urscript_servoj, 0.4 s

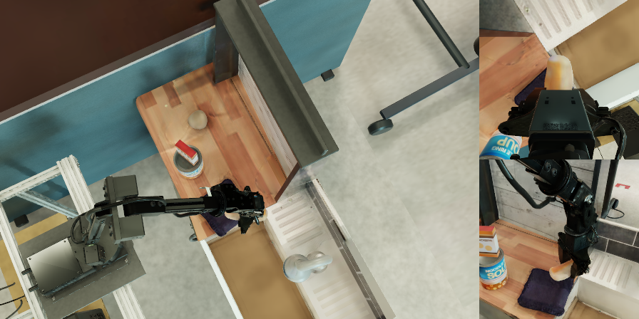R joints -16 17 21 4 49 14, 311 -86 180, 1 0 -100, -54 -84 0, 31. Camera 222 -214 1353, 11 20 -97, 88 -47 1
servoj([-0.2834, 0.2982, 0.3627, 0.0671, 0.8583, 0.2371])
rq_move(92)

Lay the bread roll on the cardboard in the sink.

servoj([-0.5706, 0.5346, 0.3499, 0.1036, 0.6499, -0.0502])
rq_move(145)
